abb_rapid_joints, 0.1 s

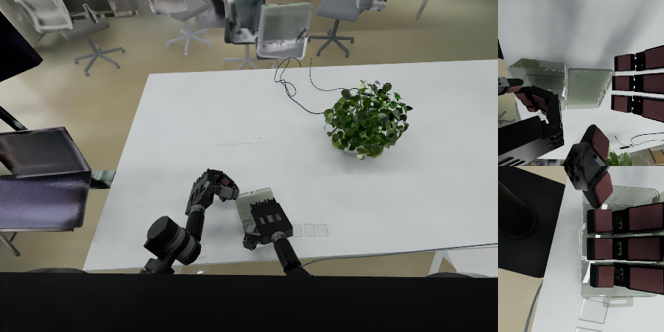R joints 98 -109 -110 -45 54 -14 -64, 405 -7 44, 13 83 -54, 66 -48 -58, 8, tips -18 94 159, -33 95 126, -37 117 105, -35 139 83. L joints 76 103 108 68 64 -27 74, 539 77 139, 61 -78 12, -45 -22 86, 59, tips -23 -98 157, -24 -155 168, -28 -181 147, -27 -199 118. Torso joints 13. Base. Camera 110 -2 933, 57 3 -82, 2 -100 -2
T_ROB_R: MoveAbsJ [98.1,-109.5,-110.1,-44.6,54.2,-14.5,-64.2], vmax, fine, tool0;
T_ROB_R: g_MoveTo 7.7;
T_ROB_R: Set_thumb [-18.4,94.0,158.5];
T_ROB_R: Set_index [-32.8,95.1,126.0];
T_ROB_R: Set_middle [-36.6,117.1,104.8];
T_ROB_R: Set_ring [-35.1,138.6,82.6];
T_ROB_L: MoveAbsJ [76.4,103.5,107.5,68.0,63.7,-26.9,73.6], vmax, fine, tool0;
T_ROB_L: g_MoveTo 59.5;
T_ROB_L: Set_thumb [-23.2,-98.4,156.9];
T_ROB_L: Set_index [-24.4,-155.2,168.3];
T_ROB_L: Set_middle [-28.3,-180.5,146.6];
T_ROB_L: Set_ring [-27.3,-198.8,118.4];
Set_torso [12.6];
Set_base [0.0,0.0,0.0];

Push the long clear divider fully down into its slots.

T_ROB_R: MoveAbsJ [98.4,-109.3,-110.7,-44.0,54.2,-14.9,-63.5], vmax, fine, tool0;
T_ROB_R: g_MoveTo 6.7;
T_ROB_R: Set_thumb [-18.1,93.9,158.9];
T_ROB_R: Set_index [-32.8,95.5,126.4];
T_ROB_R: Set_middle [-36.1,116.4,104.2];
T_ROB_R: Set_ring [-34.9,138.2,82.3];
T_ROB_L: g_MoveTo 58.9;
T_ROB_L: Set_thumb [-23.3,-98.7,156.0];
T_ROB_L: Set_index [-24.8,-154.5,167.7];
T_ROB_L: Set_middle [-28.0,-181.0,147.0];
T_ROB_L: Set_ring [-27.0,-199.2,118.7];
Set_base [-0.3,0.2,0.0];
